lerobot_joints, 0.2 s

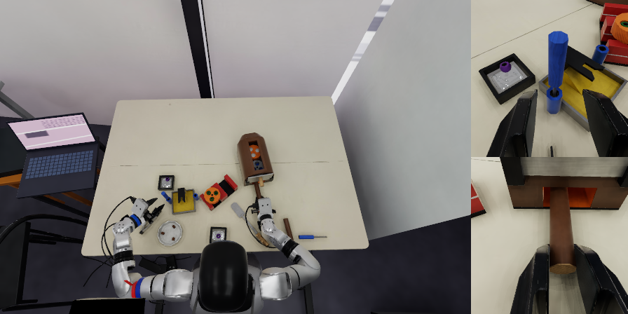R joints -22 -50 46 -13 57 6 -34, 328 -130 24, 90 16 -41, 18 -98 1, 20. L joints 1 67 12 14 -47 9 -57, 287 287 102, 71 -56 -43, -61 -79 1, 37. Camera 29 -30 1069, 43 1 -90, 0 -100 0
{"right_j1.pos": -21.5, "right_j2.pos": -50.4, "right_j3.pos": 45.7, "right_j4.pos": -12.8, "right_j5.pos": 57.1, "right_j6.pos": 6.4, "right_j7.pos": -34.2, "right_grip.pos": 25, "left_j1.pos": 1.3, "left_j2.pos": 66.8, "left_j3.pos": 12.3, "left_j4.pos": 13.7, "left_j5.pos": -46.7, "left_j6.pos": 9.4, "left_j7.pos": -57.2, "left_grip.pos": 47}

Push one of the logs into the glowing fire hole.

{"right_j1.pos": -23.4, "right_j2.pos": -49.0, "right_j3.pos": 45.4, "right_j4.pos": -10.9, "right_j5.pos": 58.4, "right_j6.pos": 7.6, "right_j7.pos": -33.8, "right_grip.pos": 7, "left_j1.pos": 1.3, "left_j2.pos": 66.8, "left_j3.pos": 12.3, "left_j4.pos": 13.7, "left_j5.pos": -46.7, "left_j6.pos": 9.4, "left_j7.pos": -57.2, "left_grip.pos": 45}
